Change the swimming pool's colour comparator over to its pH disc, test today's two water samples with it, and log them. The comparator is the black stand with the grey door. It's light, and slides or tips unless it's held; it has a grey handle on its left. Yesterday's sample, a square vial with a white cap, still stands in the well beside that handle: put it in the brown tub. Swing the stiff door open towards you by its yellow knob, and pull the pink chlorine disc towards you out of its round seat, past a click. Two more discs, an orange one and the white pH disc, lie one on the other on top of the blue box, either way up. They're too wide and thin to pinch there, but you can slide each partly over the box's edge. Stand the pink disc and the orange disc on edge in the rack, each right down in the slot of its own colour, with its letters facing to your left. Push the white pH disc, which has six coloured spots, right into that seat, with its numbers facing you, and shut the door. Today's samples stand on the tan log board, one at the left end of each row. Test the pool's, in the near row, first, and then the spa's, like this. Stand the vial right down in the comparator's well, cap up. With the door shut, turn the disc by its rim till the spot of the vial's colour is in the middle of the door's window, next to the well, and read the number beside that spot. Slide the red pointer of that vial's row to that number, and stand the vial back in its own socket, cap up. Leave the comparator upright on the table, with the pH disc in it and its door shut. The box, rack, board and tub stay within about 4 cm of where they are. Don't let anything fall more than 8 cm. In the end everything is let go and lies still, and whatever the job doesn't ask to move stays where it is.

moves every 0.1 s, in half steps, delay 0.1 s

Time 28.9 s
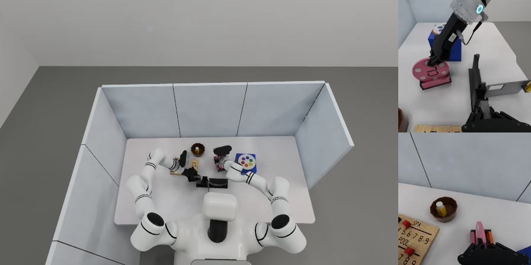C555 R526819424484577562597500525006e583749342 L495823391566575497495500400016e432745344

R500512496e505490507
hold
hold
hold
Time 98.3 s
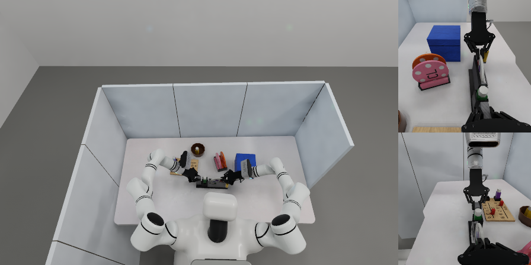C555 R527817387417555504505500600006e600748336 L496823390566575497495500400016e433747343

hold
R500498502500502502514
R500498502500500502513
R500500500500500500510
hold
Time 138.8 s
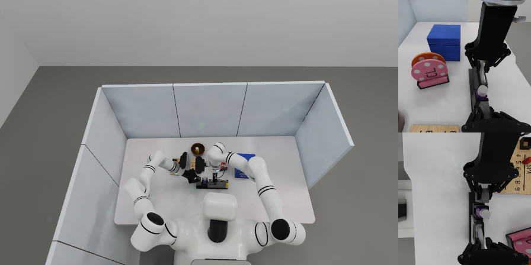C555 R518818387501600500502500600016e557722354 L496823389566575498497499400016e430747341

hold
R500502496
hold
R504500498500500516500
R508498497500500532500
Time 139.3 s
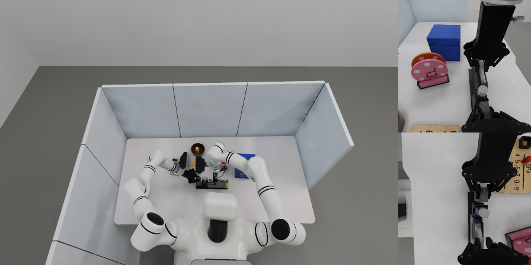C555 R518818386499600500501500600017e560722354 L496823389566575498497499400016e430747341

R523496505501504538500
R525496507501506538500
R523498503501504538500
R525498503501504538500
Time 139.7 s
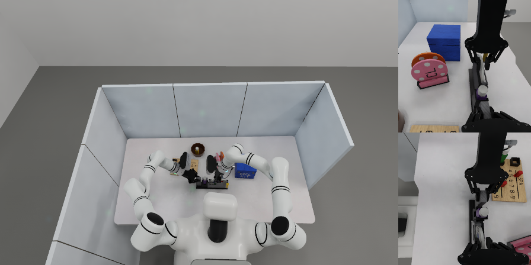C555 R519817386472596501501500600017e582726354 L496823389566575498497499400016e430747341

R524500499499504538500
R524502499498506536500
R520504498498506534500
R516504498498504530500
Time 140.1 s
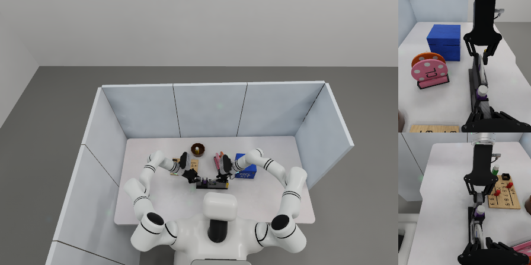C555 R522816387447585501501499600017e598734346 L496823389566575498497499400016e430747341

R514504498497504525500
R509504495497504525500
R509504495499502526500
R511506493497502525500
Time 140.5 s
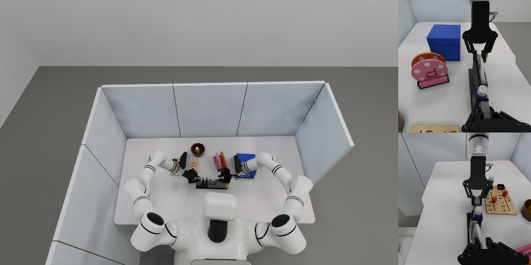C555 R524816387432574502501498600017e603741339 L496823389566575498497499400016e430747341

R505504493496502515500
R499502494497502504500
hold
hold
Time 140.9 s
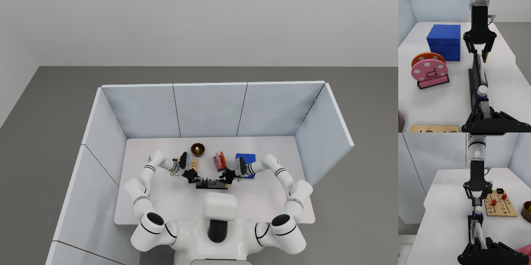C555 R525817386426568502502500600017e603744337 L496823389566575498497499400016e430747341

hold
hold
R502502500500500500483
R502502500500500500483
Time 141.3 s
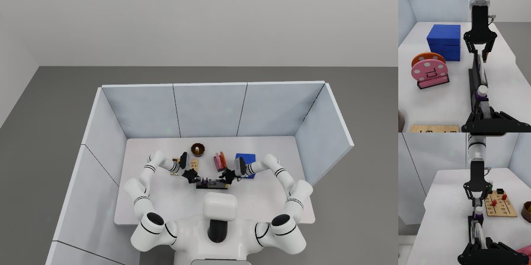C555 R525817386426568502502500600013e603745337 L496823389566575498497499400016e430747341

R500500500500500500492
R500500502500502500495
R500500502500502500495
R502500500500500500495
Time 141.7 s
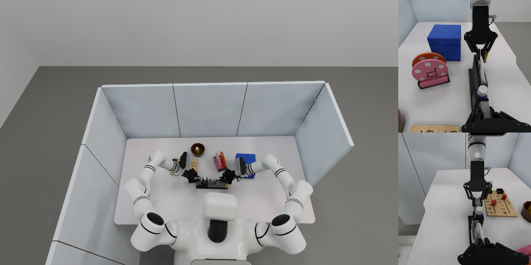C555 R525817386426567502503500600006e603744337 L496823389566575498497500400016e430747341

R496498500500498486495
R490496501500498470495
R490496503502496464495
R490496503504496465495
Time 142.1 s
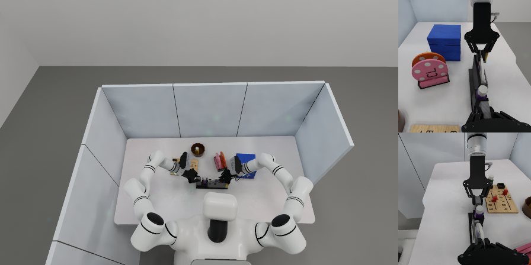C555 R524817386436576501504502600006e603740340 L496823389566575498497500400016e430747341

R489496505504496465495
R489498505502496464495
R493496505501496478495
R492498503502496482495
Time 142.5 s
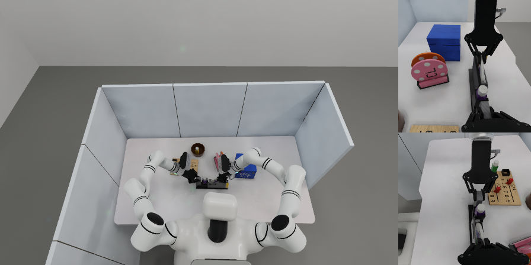C555 R522817386455589501503501600006e596731349 L496823389566575498497499400016e430747341

R494502503501500478495
R490500503501496478495
R490500503501496478495
R490502501501498474495
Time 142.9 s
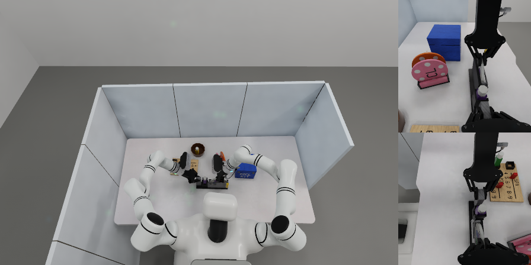C555 R521817386469595500503501600006e587727353 L496823389566575498497500400016e430747341

R490502501501498476495
R494500501501498488495
R496498500
hold
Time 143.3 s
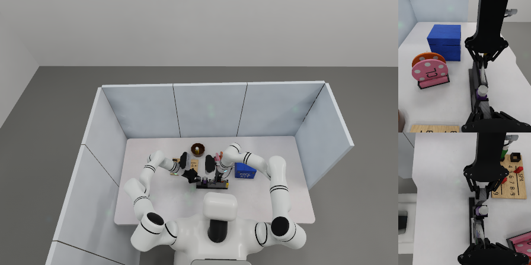C555 R519818386480598500502500600006e577724355 L496823389566575498497500400016e430747341

hold
R500500502500500500514
R500500502500500500513
R500500500500498500510
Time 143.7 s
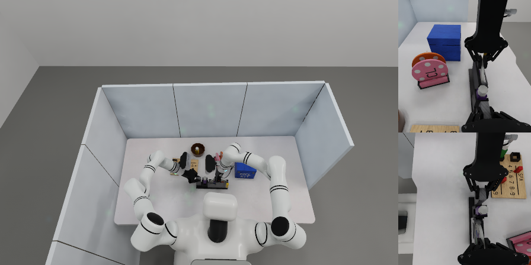C555 R520818387480598500502500600011e577724355 L496823389566575498497500400016e430747341

hold
hold
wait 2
R504500500500502514500
R510500499502502530500
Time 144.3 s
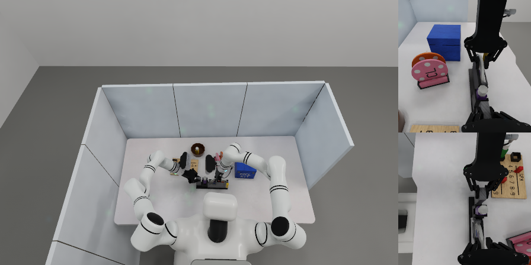C555 R519817386478598500501500600017e579724355 L496823389566575498497499400016e430747341

R524502501500504534500
R524500501500504534500
R518500502500504534500
R520502500498504534500
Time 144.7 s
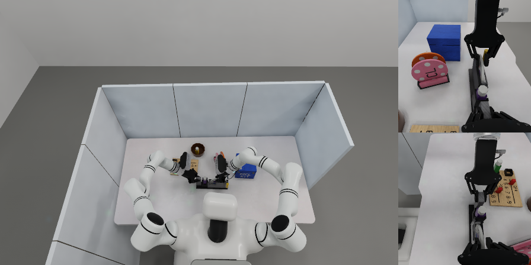C555 R521817386455590501500499600017e594730349 L496823389566575498497499400016e430747341

R516504500498506520500
R516506498498506516500
R508500499501500522500
R514506498496504521500
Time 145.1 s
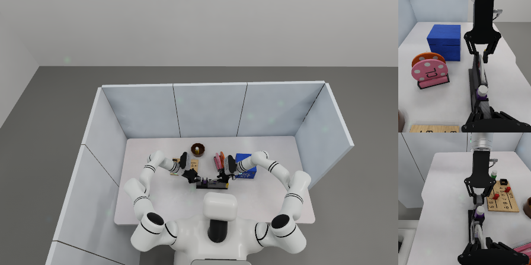C555 R523816387441580502501498600017e602737343 L496823389566575498497499400016e430747341

R509506495497504523500
R507504495499502526500
R509506495497502523500
R505504493495502511500
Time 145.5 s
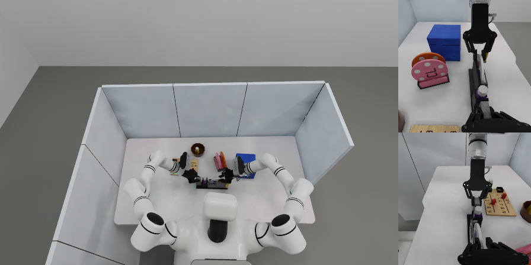C555 R525817387428570502502498600017e604743338 L496823389566575498497499400016e430747341

R500500496
hold
hold
hold
R500502498500500500482
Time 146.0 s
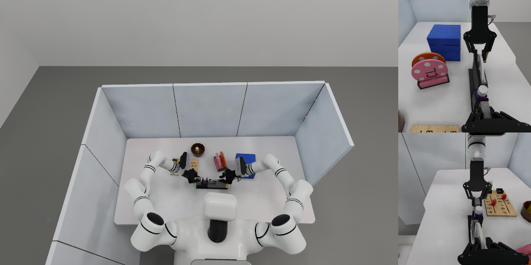C555 R525817386426567502502500600017e603744337 L496823389566575498497499400016e430747341

R500502498500500500482
R500500500500500500492
R500500500500500500495
R500500500500500500495
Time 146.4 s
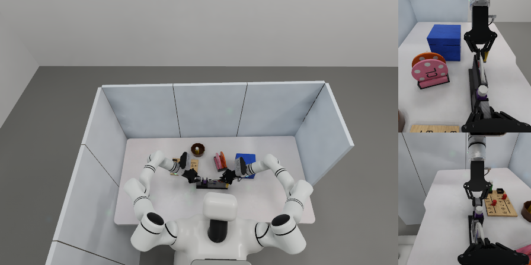C555 R525817386426567502502500600006e603744337 L496823389566575498497500400016e430747341

R500500500500500500495
R496498502500500486495
R490494503500500470495
R490496503504496463495
R491496505504496463495
R491498505502496464495
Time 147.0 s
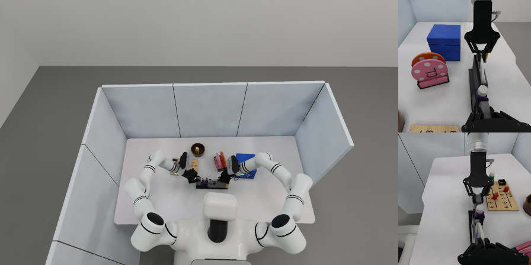C555 R523817386441580501504502600006e602737342 L496823389566575498497499400016e430747341

R489498505504494463495
R489498505502496468495
R488498503503496471495
R490500503501496478495
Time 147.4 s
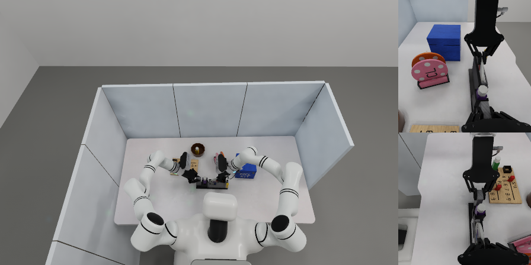C555 R522817386461592500504501600006e592728351 L496823389566575498497500400016e430747341

R492502503501496478495
R492502503501500474495
R490500501501498476495
R494500503501496488495
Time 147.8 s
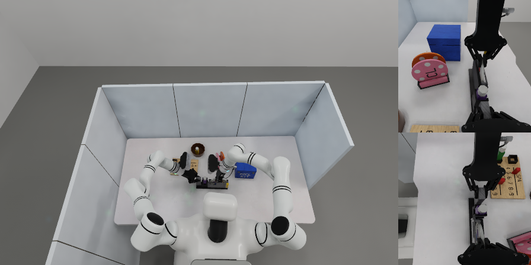C555 R520817386477597500503501600006e581724355 L496823389566575498497500400016e430747341

hold
hold
hold
hold
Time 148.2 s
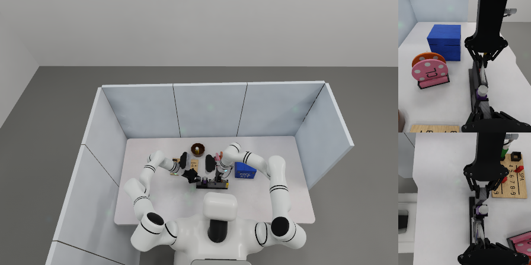C555 R520817386481598499502501600006e577723356 L496823389566575498497500400016e430747341

R500500502502500500521 L500500500500500500515
R500500502502500500521 L500500500500500500515
R500500500500500500516 L500500500500500500512
hold
hold
